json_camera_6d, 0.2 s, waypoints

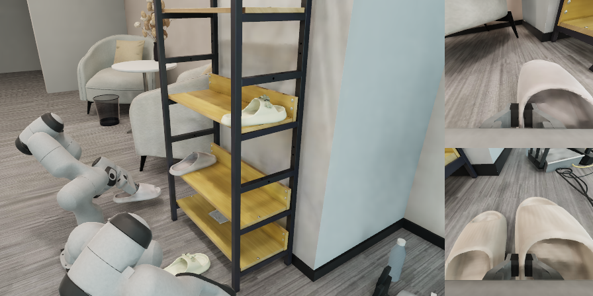R 141 621 989, 36 66 66, 64 34 -69, 7. L -497 224 1868, 59 54 60, 41 45 -80, 6. Camera 1048, 0 -92 -39
{"right": {"position": [0.141, 0.621, 0.989], "rotation": [0.684, -0.665, 0.300, 0.637, 0.344, -0.689], "gripper": 0.007}, "left": {"position": [-0.497, 0.224, 1.868], "rotation": [0.701, -0.712, -0.040, 0.407, 0.445, -0.797], "gripper": 0.006}}

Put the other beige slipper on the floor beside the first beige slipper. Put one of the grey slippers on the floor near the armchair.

{"right": {"position": [0.145, 0.645, 0.996], "rotation": [0.678, -0.670, 0.303, 0.639, 0.331, -0.695], "gripper": 0.000}, "left": {"position": [-0.502, 0.256, 1.895], "rotation": [0.702, -0.711, -0.036, 0.437, 0.471, -0.766], "gripper": 0.000}}
